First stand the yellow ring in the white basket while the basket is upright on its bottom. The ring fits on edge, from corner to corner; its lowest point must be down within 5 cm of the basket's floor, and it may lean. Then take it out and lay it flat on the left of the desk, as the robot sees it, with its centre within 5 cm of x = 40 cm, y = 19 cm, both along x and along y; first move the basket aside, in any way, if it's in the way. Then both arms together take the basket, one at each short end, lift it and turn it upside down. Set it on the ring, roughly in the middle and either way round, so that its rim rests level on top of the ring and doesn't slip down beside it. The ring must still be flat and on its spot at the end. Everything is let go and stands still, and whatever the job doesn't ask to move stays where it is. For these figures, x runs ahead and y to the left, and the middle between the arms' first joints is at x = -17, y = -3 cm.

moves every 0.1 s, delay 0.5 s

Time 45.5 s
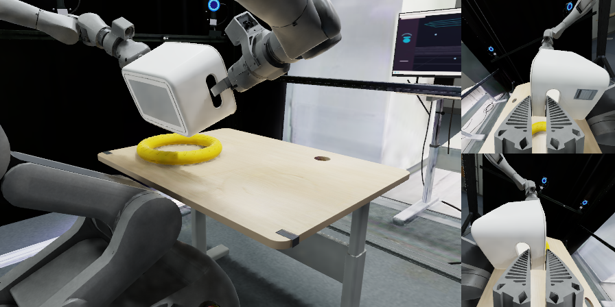C517 R495525477455538581576470557040e483480341 L458522517578540451439531428037e323455524

R496492515497503519500 L493501507482493507500
R497492516498504518500 L494502508483492506500e496507495
R497495516498504519500e501507513 L495502509483491505500e494508494
R497496516498504519500e501507513 L494504508481491505500
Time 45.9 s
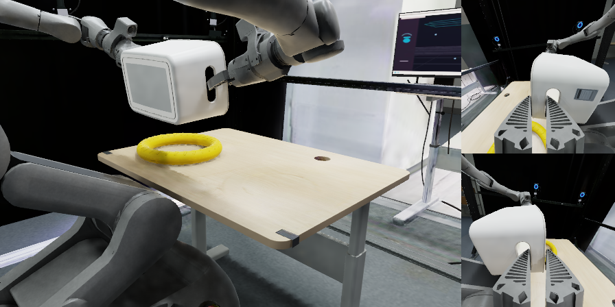C517 R493523481448532579582495556040e484485348 L455521520577535447442505419037e323457523

R499494517498504518500 L494505508481491505500
R498496518498504519500 L495504511481492503500
R497499518497504519500 L496505513481493503500
R497501518497505519500 L497507514481493502500
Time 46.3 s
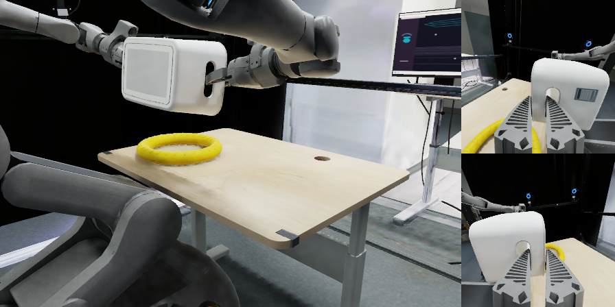C517 R492523485445524580583518552040e483489353 L453521523580530448450484415037e322458522

R497502518497505519500 L498506516482492501500
R496504518496505518500 L498508516482491502500
R497505519495505518500 L497509516482490502500
R496506519495504518500 L497511515482490502500
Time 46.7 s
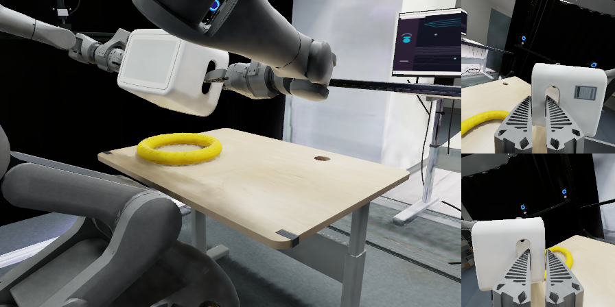C517 R491524492445511583578544545040e482493359 L450523527585520451463456418037e322462521

R496508519496503518500 L496514514481490502500
R496507520497502518500 L496515514481490501500
R496508521497502518500 L495516514481491501500
R496507522496502518500 L495517514481491501500
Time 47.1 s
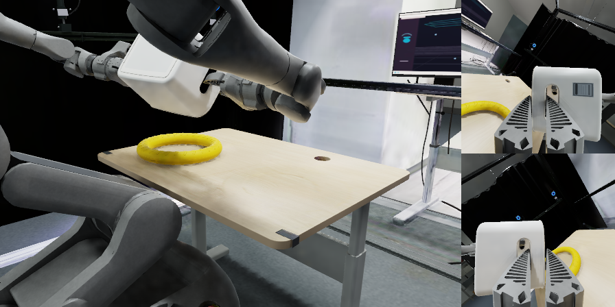C517 R490526497449505586568563537040e480496364 L449525533589511457472438426036e324467520

R495508522496502519500 L496515515482491501500
R495509522495503518500 L496516515482491503500
R494510522493503518500 L496517515481492504500
R493510521492503517500 L495518514481493504500
